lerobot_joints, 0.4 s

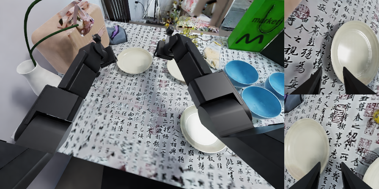R joints -39 1 19 -57 -36 -10 61, 725 -60 72, 45 41 -79, 11 -91 -41, 37. L joints 32 -15 -24 72 47 25 -58, 693 174 66, 53 -29 -80, 12 -91 40, 37. Torso joints 64. Base. Camera 218 24 543, 50 0 -87, 0 -100 0
{"right_j1.pos": -39.3, "right_j2.pos": 0.8, "right_j3.pos": 18.9, "right_j4.pos": -57.0, "right_j5.pos": -36.1, "right_j6.pos": -9.7, "right_j7.pos": 61.1, "right_grip.pos": 37, "left_j1.pos": 32.4, "left_j2.pos": -14.8, "left_j3.pos": -23.6, "left_j4.pos": 72.1, "left_j5.pos": 47.4, "left_j6.pos": 25.4, "left_j7.pos": -58.0, "left_grip.pos": 37, "t1.pos": 63.8, "forward.pos": 0.0, "left.pos": 0.0, "turn_left.pos": 0.0}

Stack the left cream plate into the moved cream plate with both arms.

{"right_j1.pos": -39.5, "right_j2.pos": 0.7, "right_j3.pos": 19.0, "right_j4.pos": -56.9, "right_j5.pos": -36.2, "right_j6.pos": -9.7, "right_j7.pos": 61.1, "right_grip.pos": 38, "left_j1.pos": 33.0, "left_j2.pos": -14.9, "left_j3.pos": -23.3, "left_j4.pos": 72.0, "left_j5.pos": 47.7, "left_j6.pos": 25.1, "left_j7.pos": -58.0, "left_grip.pos": 38, "t1.pos": 63.8, "forward.pos": 0.0, "left.pos": 0.0, "turn_left.pos": 0.0}
